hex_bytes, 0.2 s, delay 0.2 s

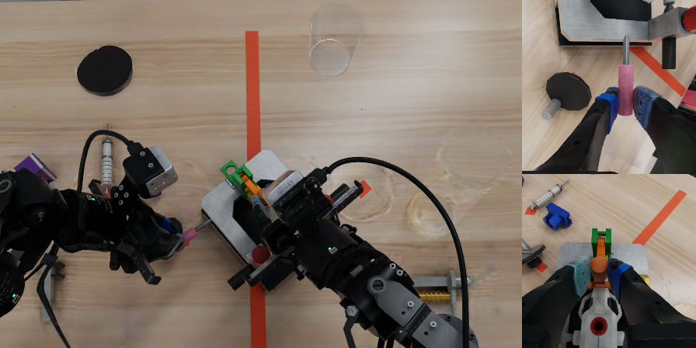R 2 692 194, -56 50 66, 76 -1 65, 14. L -100 703 142, 62 78 1, 54 -41 -74, 11. Camera 816, 0 95 30, 100 0 0

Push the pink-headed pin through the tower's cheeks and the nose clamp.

800800800800800800FFF8617C183D7DE8027BDFFF
